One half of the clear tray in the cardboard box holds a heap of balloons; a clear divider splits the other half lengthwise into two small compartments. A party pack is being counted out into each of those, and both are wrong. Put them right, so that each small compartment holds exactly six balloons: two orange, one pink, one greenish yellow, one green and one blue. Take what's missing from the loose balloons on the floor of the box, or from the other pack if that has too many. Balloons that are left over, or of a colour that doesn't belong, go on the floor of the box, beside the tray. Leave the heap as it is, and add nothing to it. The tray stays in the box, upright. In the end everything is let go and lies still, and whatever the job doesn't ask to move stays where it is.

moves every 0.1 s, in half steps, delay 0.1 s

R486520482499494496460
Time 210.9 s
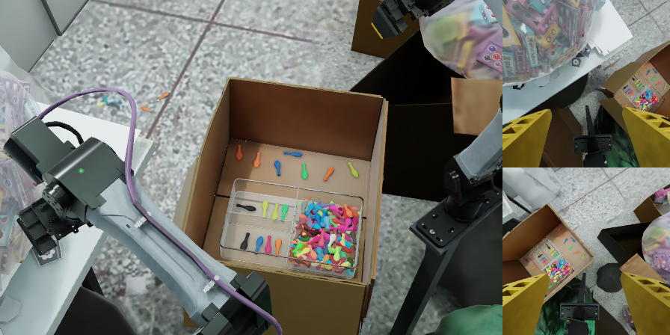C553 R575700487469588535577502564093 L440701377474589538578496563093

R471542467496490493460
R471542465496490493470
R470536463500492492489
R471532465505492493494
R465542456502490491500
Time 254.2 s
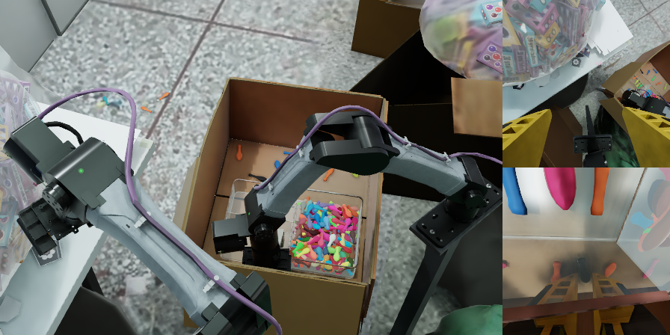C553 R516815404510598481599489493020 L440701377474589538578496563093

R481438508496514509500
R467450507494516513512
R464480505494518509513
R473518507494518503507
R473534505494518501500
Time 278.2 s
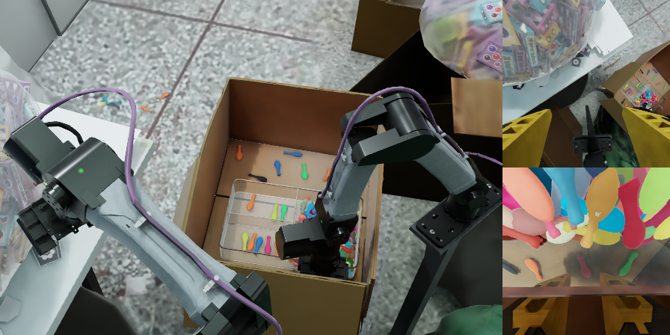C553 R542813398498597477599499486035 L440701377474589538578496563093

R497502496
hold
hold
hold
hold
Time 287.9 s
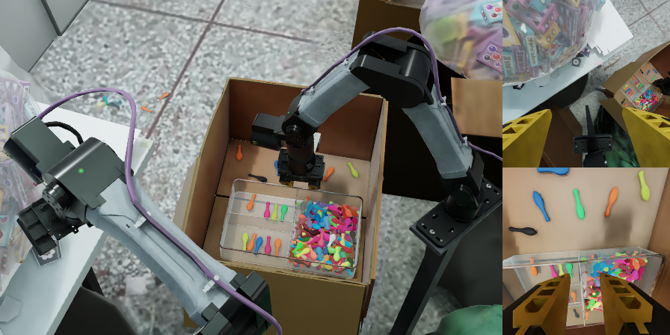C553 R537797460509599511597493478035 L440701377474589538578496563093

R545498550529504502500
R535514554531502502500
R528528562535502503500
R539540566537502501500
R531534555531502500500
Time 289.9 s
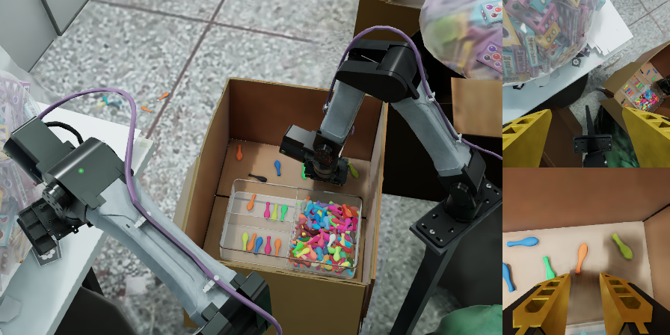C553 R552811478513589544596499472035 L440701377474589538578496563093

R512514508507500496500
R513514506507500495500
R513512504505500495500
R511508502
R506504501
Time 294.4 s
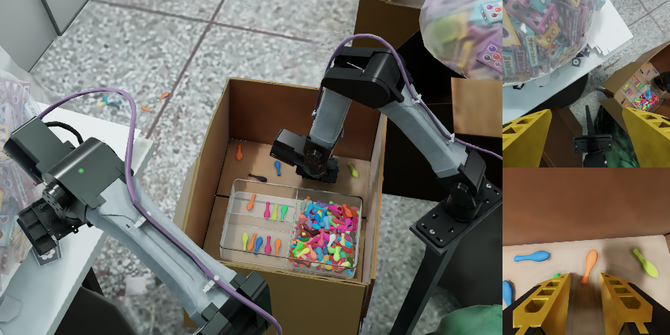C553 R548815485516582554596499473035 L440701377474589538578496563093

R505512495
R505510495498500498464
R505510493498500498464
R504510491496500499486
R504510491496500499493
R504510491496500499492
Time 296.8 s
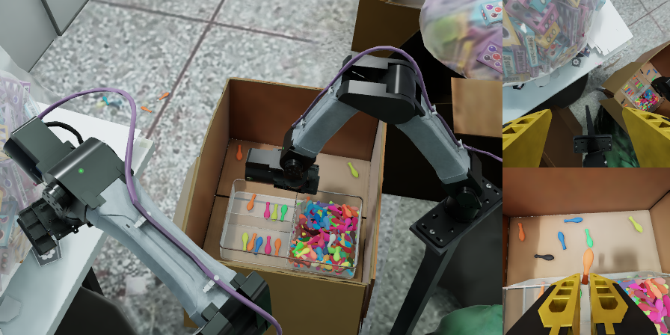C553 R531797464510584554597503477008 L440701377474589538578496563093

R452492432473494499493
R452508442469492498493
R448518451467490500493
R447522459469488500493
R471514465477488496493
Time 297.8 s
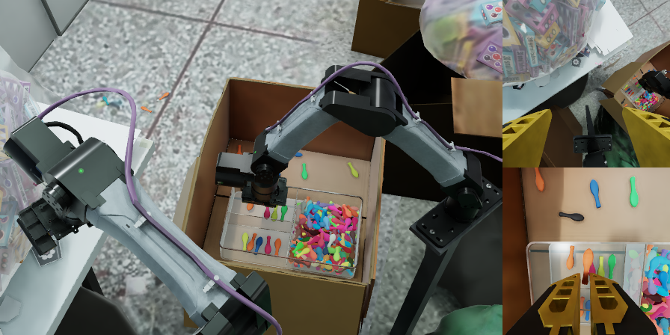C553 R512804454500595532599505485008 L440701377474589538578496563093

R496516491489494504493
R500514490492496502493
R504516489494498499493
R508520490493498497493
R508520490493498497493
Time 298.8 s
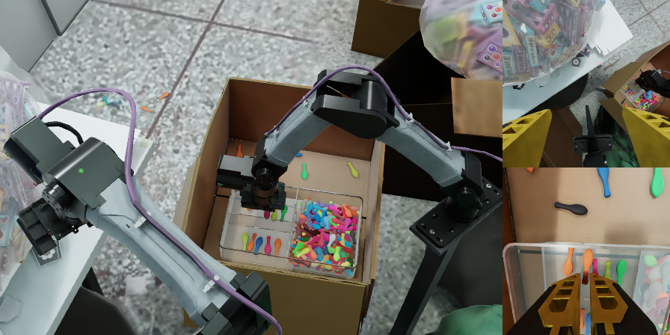C553 R512810454498595530599506487008 L440701377474589538578496563093

R502498491
R502498491
R503498493
R503498495
R504496497
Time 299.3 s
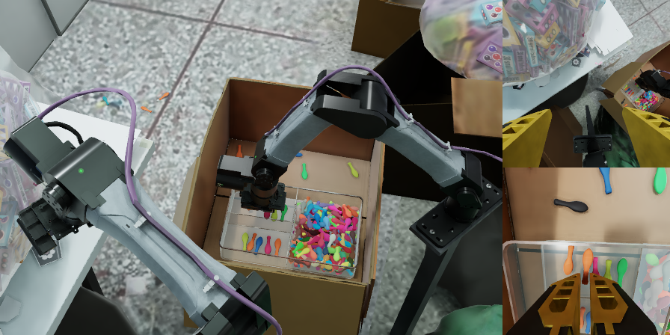C553 R511810454498596528599506488008 L440701377474589538578496563093

R504496497
R504496499
R504496499
R504496499
R502496500
R500496500
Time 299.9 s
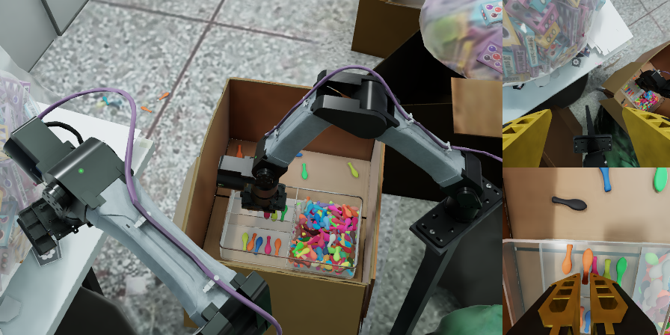C553 R512811453498596527599506488008 L440701377474589538578496563093

R500494500
R500494500
R500496500
R500494500
R500494500
R500496500
R500496500
R498494500
R498494500
R498494500
R496496501
R496496501
hold
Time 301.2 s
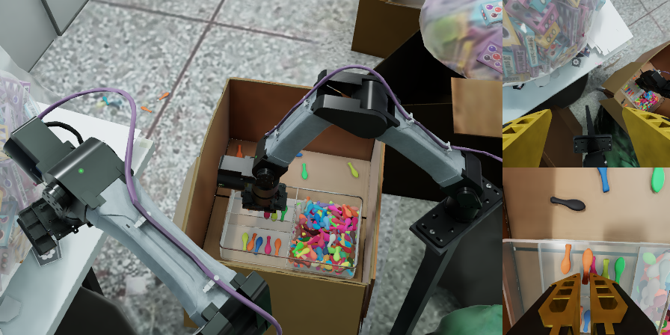C553 R512810453498596527599505488008 L440701377474589538578496563093

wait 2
R498500500500500502516
R498500500500500502516
R499470496506502499512
R499440494511502496500
R509420523519504492500
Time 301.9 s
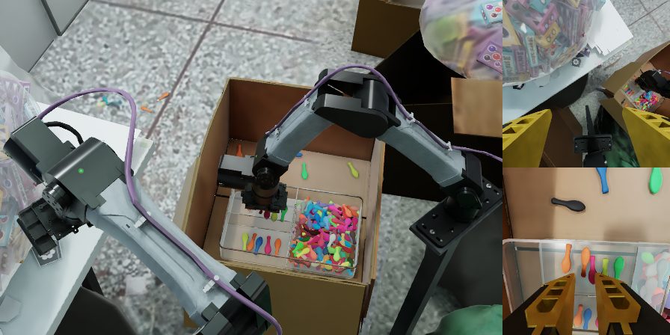C553 R513809453499596528599505487022 L440701377474589538578496563093

R516412552525504491500
R523440577526504489513
R528468592526504489513
R533490606526504487507
R527516599522502488500
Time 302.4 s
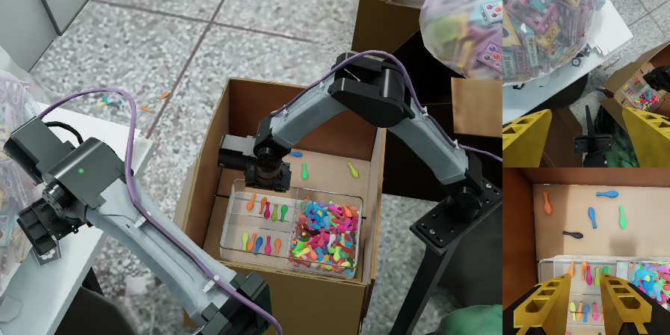C553 R516796463503592538599503485035 L440701377474589538578496563093

R524538589520500490500
R515554579518498490500
R510558553515498493500
R508568541511496492500
R501564535507496496500
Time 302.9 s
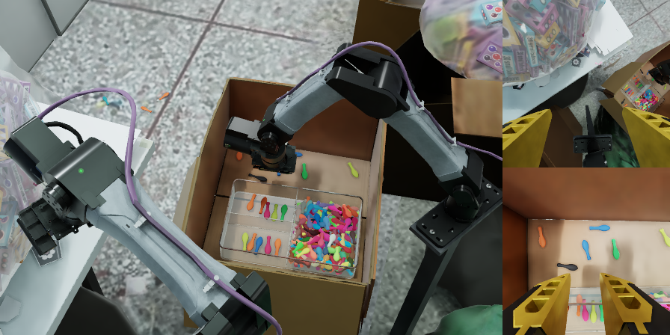C553 R520800477508589546599500483035 L440701377474589538578496563093

R501566535507498496500
R503564534506500497500
R500556531506500499500
R492542524506498501500
R490536522507498503500
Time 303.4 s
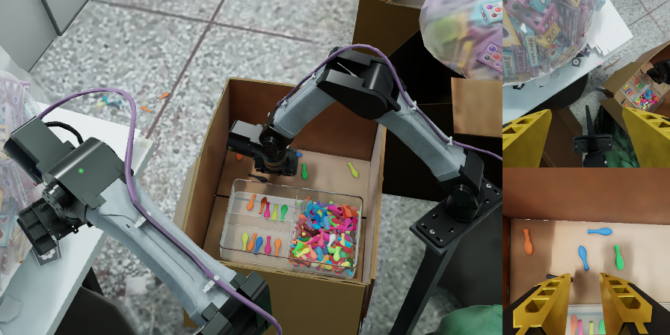C553 R522806480509588546599498484035 L440701377474589538578496563093

R492538522506498501500
R496544521
R500548522
R498548523
R496540521
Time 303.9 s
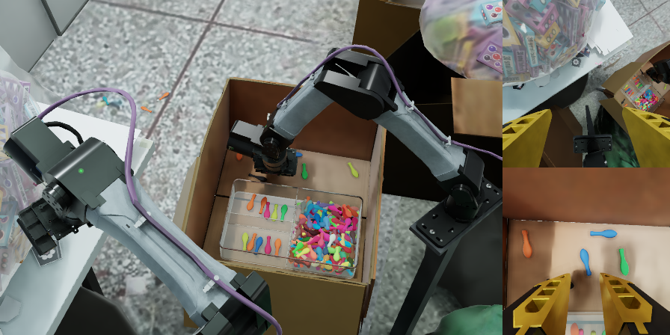C553 R522809482508588546599498485035 L440701377474589538578496563093

R493534518
R495530515
R494530513
R496530513
R498530513
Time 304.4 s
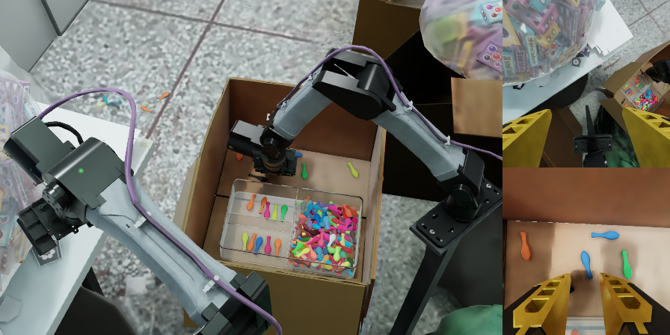C553 R521810483508588547599499485035 L440701377474589538578496563093

R502526510
R502514508
R497504507
R495498505
hold
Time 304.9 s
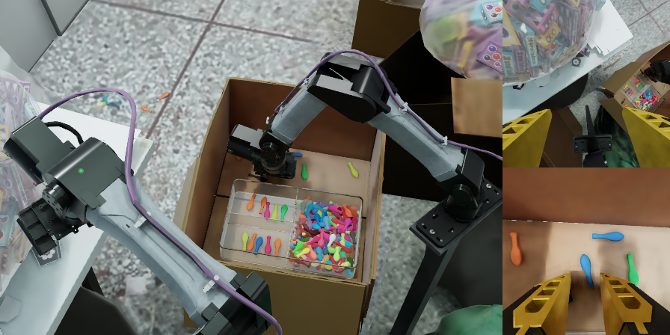C553 R521813484509587548599499485035 L440701377474589538578496563093

hold
R504502497
R504502497
R504502497
R504502497
R504502497
R504502497
R504502497
R504502497
R504502497
R504502497
R504502499
R504502497
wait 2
R503508506
R502514512
R503522514
R497526515
R486516511
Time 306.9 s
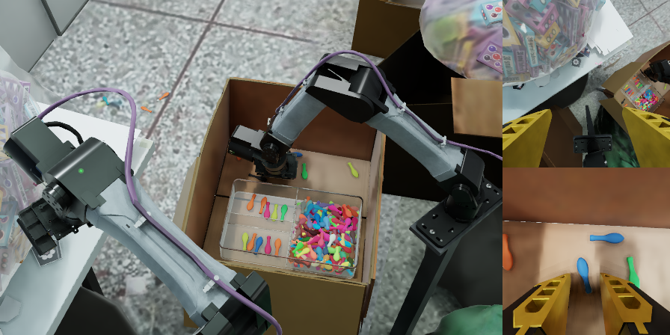C553 R522815485510587548599497484035 L440701377474589538578496563093

R490516510
R493516507
R495516505
R495516505
R495516505
R495516505498500502465
R495516505498500502465
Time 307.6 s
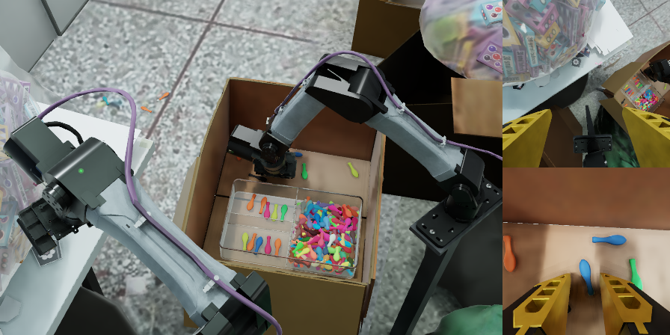C553 R521815486509587549599498485024 L440701377474589538578496563093

R500516502498500500486
R502514500498500500489
R502514500498500500489
R502514500498500500489
R501490485494500501490
R499468472492498502490
R495430452485494507490
R492394428478490512490
R484370407473488520490
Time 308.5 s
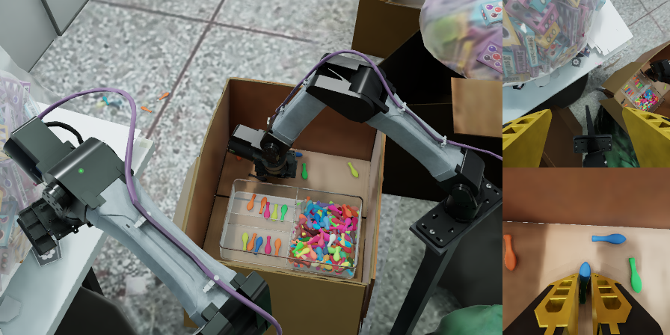C553 R523814484509588547599497485012 L440701377474589538578496563093

R467360394473486528490
R475396385476488525490
R495434383477490519490
R510462386478494514490
R491472394484496511490
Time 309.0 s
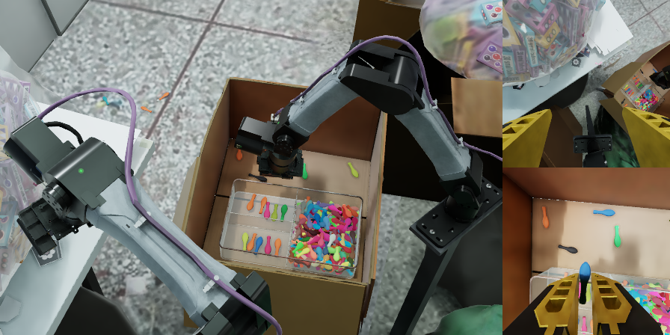C553 R523798465497594535600505494012 L440701377474589538578496563093

R460466402491500514490
R449462424493502516490
R437482461494504513490
R436508496494506509490
R438528514495504505490
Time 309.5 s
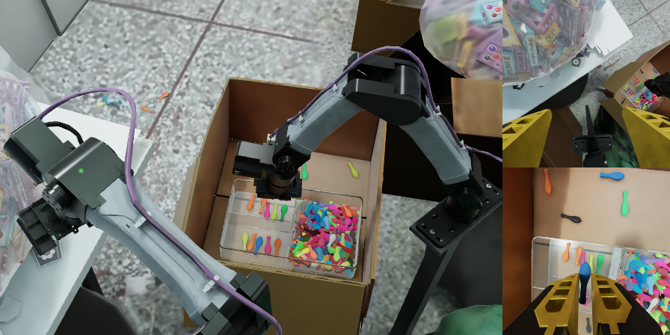C553 R515797454491594533599511496012 L440701377474589538578496563093

R462542512494504501490
R479538508
R480526502495500505490
R472518501496500509490
R465510501498498513490
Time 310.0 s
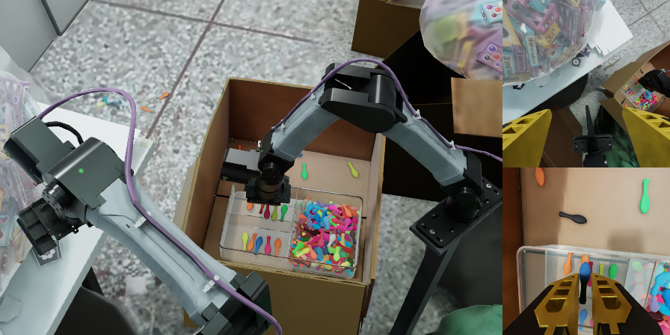C553 R514807456497595532600506493012 L440701377474589538578496563093

R465500501498498513490
R469498498498498511490
R471500499498498511490
R473504499498498509490
R476506501498498509490
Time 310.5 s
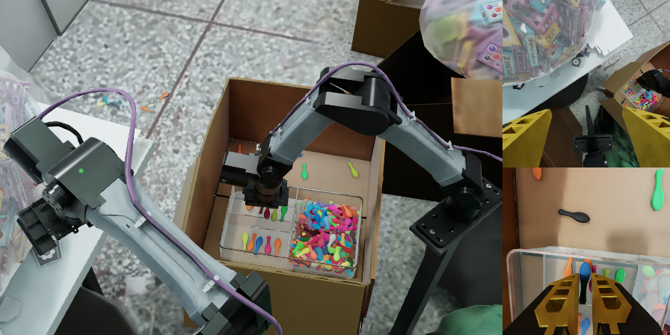C553 R512811457495595532600507493012 L440701377474589538578496563093

R474506501498498509490
R474498501498498509490
R471492499498498511490
R473488497498498511490
R473488497498498509490
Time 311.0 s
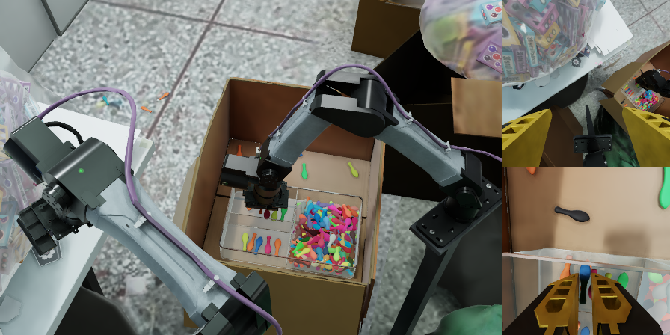C553 R512813457495595532600507493012 L440701377474589538578496563093

R477490496496498509490
R477490496498498509490
R481490498497500507490
R484490499
R487492498
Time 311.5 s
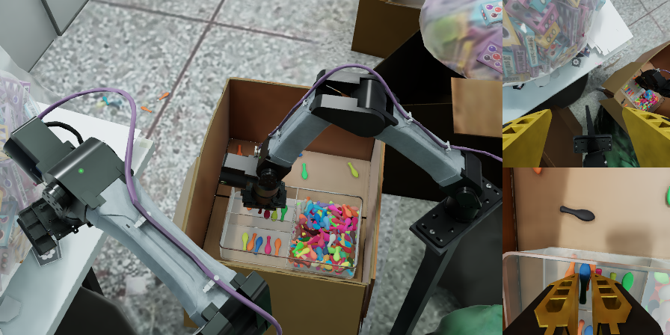C553 R510812457492595531599510494012 L440701377474589538578496563093

R494494499
hold
hold
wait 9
R500498500500500500514
R500498500500500500511
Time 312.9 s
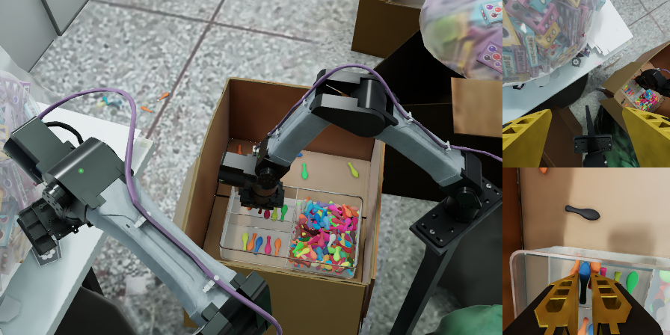C553 R509812457492595531599511494012 L440701377474589538578496563093

R504466497504500497509
R509434492505502495500
R540408508511504492500
R570394525517506491500
R597428538518506488513
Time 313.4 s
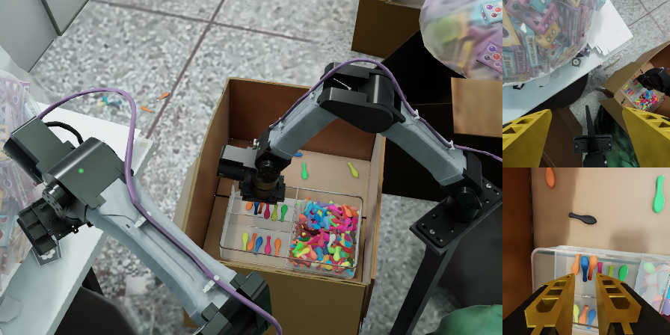C553 R510803457492594532599511493023 L440701377474589538578496563093

R613470547517506482513
R614500553515504481507
R583506541513500485500
R557512544515498493500
R539520552518496497500
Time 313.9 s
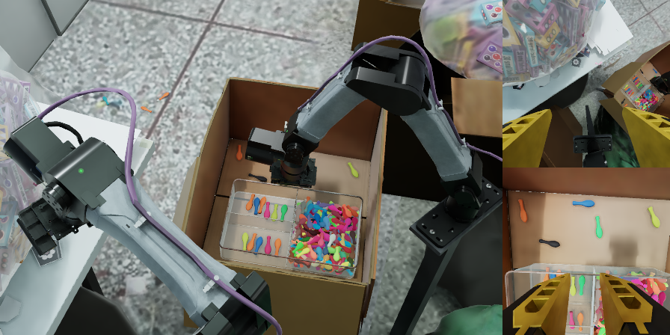C553 R530798464503593537599502488035 L440701377474589538578496563093

R546530560518498497500
R538526550515498495500
R530538541515496493500
R521548533513494493500
R524558530510496490500
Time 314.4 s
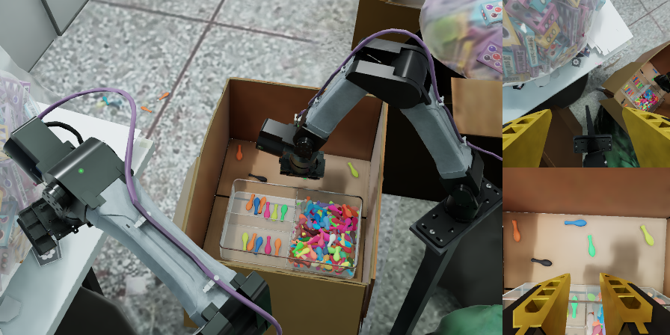C553 R534801474502590543599504487035 L440701377474589538578496563093

R530558527510498488500
R527548523510498490500
R518532517509498492500
R513528516509496494500
R513528516509498494500
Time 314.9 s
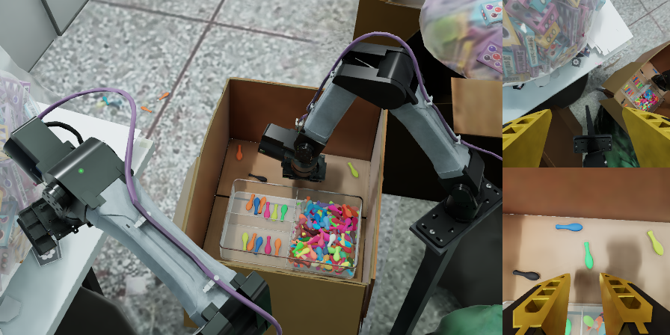C553 R536807477505589545599501487035 L440701377474589538578496563093

R515532515509498492500
R515532515507498493500
R513530516507498493500
R509526517509498494500
R509522513507498495500
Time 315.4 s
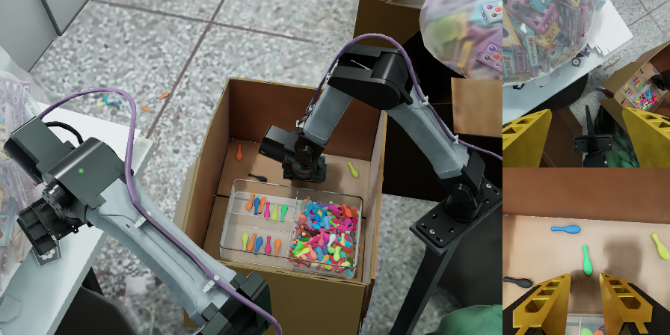C553 R537811479506589546599500487035 L440701377474589538578496563093

R510518510507498495500
R510516508507498495500
R510516508507498495500
R512516508505498495500
R511516506505498493500
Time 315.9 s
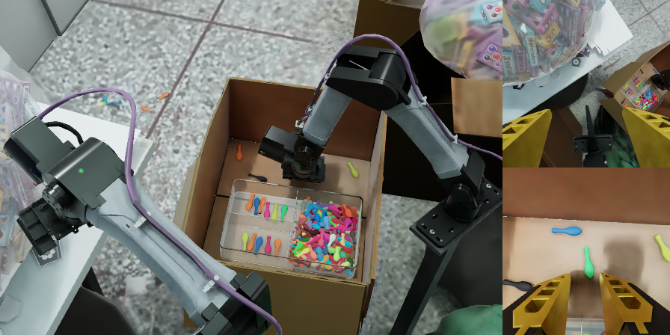C553 R537811479505588546599501487035 L440701377474589538578496563093

R511512504505498493500
R507506503
hold
hold
hold
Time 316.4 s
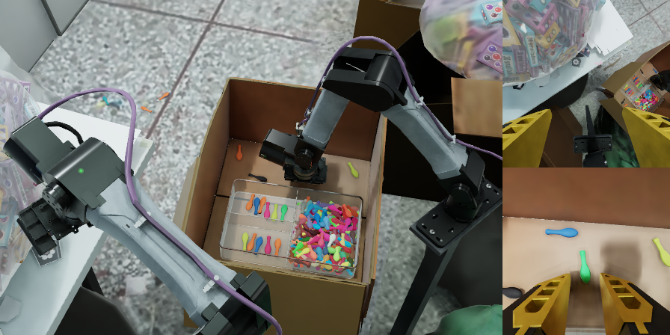C553 R539813480508587549599498488035 L440701377474589538578496563093

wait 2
R501508506
R503514516
R503522516
R503528514
R500520508
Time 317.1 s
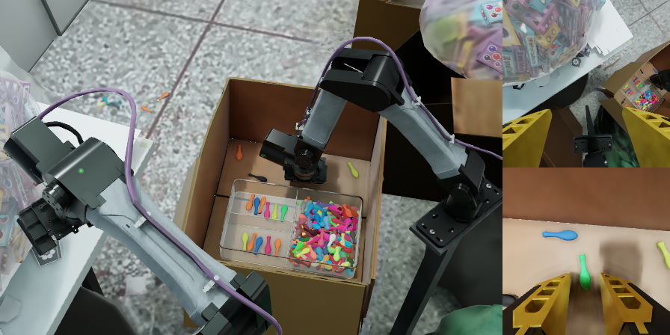C553 R539815482508587549599497488035 L440701377474589538578496563093

R500514502
R504514499
R506516497
R506514497
R506514497
R506514497496502501464
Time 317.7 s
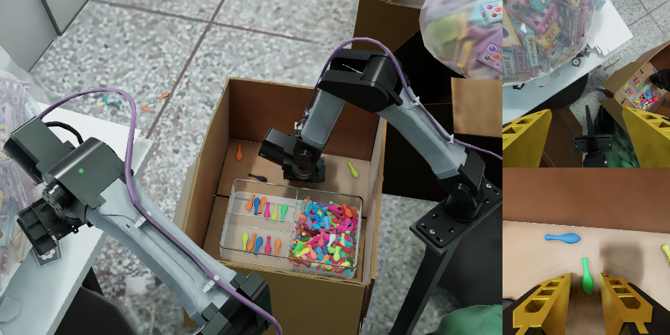C553 R538815483508586550599498488035 L440701377474589538578496563093

R506514497496502501464
R511514496494502499487
R513514493494500499487
R513514493493500497487
R513512493493500497490
R512486477492500502490
R509458462489498504490
R506418438485494509490
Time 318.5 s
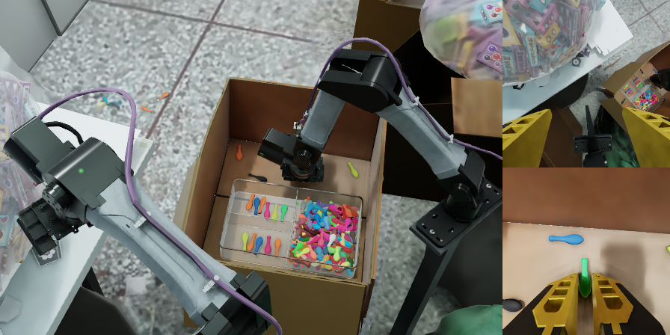C553 R538815482506586550599499488014 L440701377474589538578496563093

R493378422483492516490
R465364405484490522490
R453378387484490523490
R464428381483494516490
R481470383481496508490
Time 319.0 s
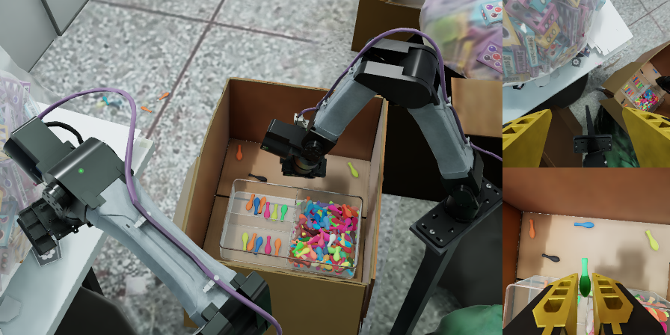C553 R530794467491589545599512497014 L440701377474589538578496563093

R486488395483500505490
R489488423485502507490
R474484428487502509490
R457484427488502511490
R441482420486500513490
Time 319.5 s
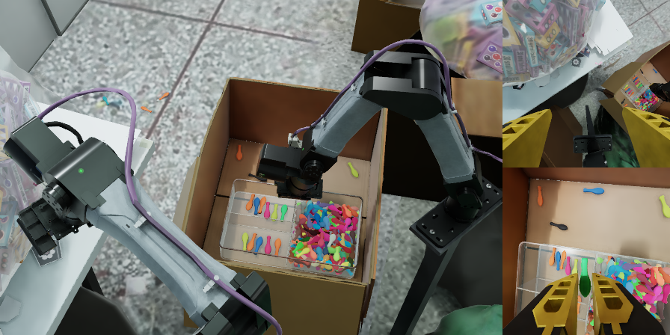C553 R527795454489591540599513498014 L440701377474589538578496563093

R454488430488498511490
R457496437487498507490
R454498442489500504490
R436496435487498507490
R448492441489498506490
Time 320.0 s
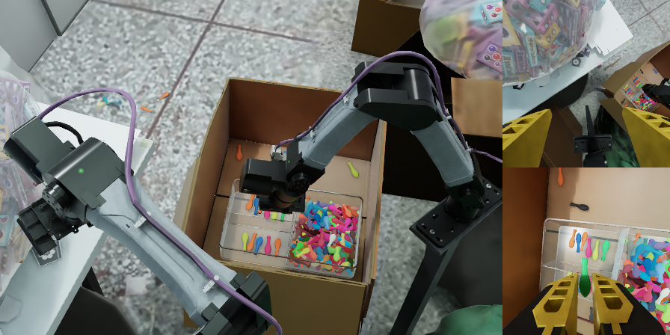C553 R515794444481591536598521500014 L440701377474589538578496563093

R452504442487496507490
R451516446487496507490
R442526444487496507490
R454514450489496506490
R466520462489496508490
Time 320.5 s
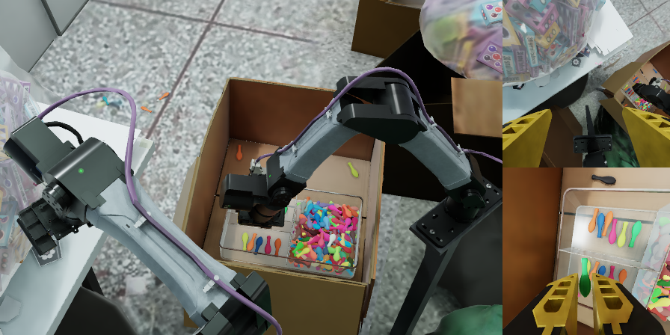C553 R504798436476592532597525502014 L440701377474589538578496563093

R477526476490496510490
R478536482490496510490
R478536484490496510490
R478526484490496510490
R479510486492496510490
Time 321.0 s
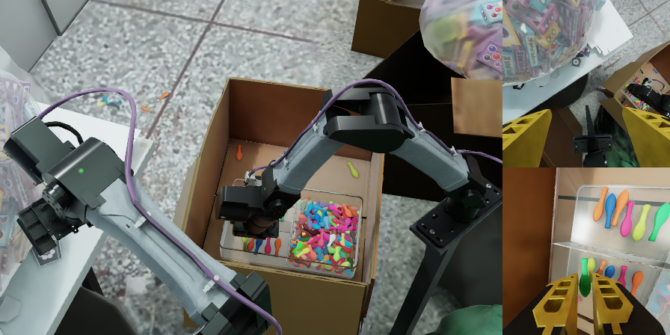C553 R501806434474592529596526502014 L440701377474589538578496563093

R481506487494496509490
R484506491494496509490
R486510492493496507490
R488514492493496507490
R491514494493496505490
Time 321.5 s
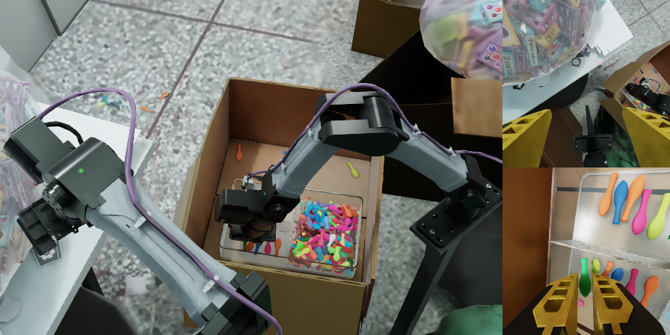C553 R499809433470592527595530503014 L440701377474589538578496563093

R493512493493496505490
R495506493495496505490
R495500493494496503490
R496498493494496503490
R498498492494498501490
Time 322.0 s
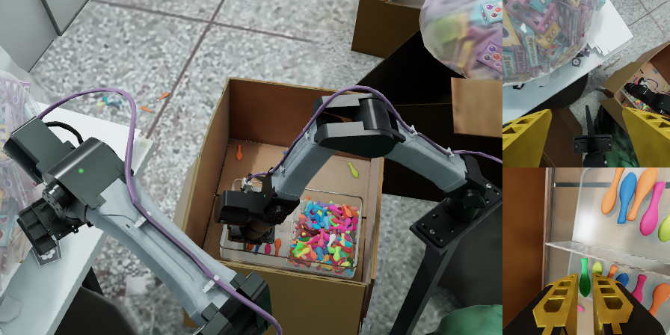C553 R498811433469591527595531503014 L440701377474589538578496563093

R498498492
R500498492
R501498494
R499498496
hold
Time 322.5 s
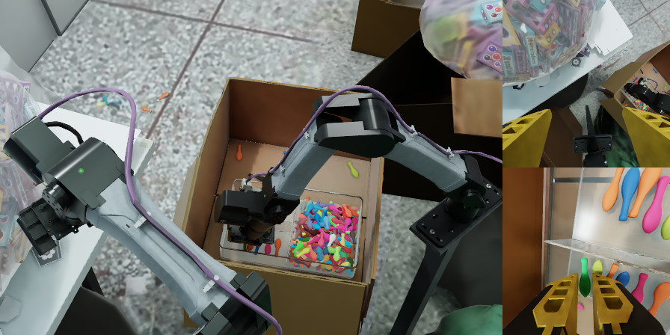C553 R498811433469592524595532503014 L440701377474589538578496563093

hold
hold
R500496500
R498496500
R498494500
